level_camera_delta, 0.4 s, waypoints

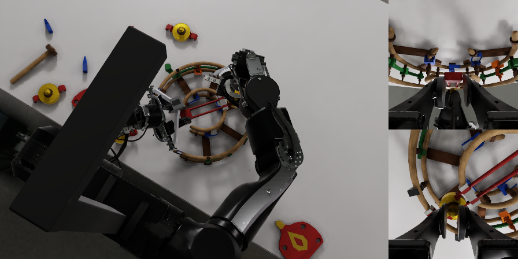R 105 1107 321, 3 100 1, -94 2 33, 16. L -25 1116 276, 69 68 26, -35 0 94, 27. Camera 1193, 0 98 21, 100 0 0

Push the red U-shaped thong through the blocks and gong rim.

R498500498500500500497 L510504502501500497497
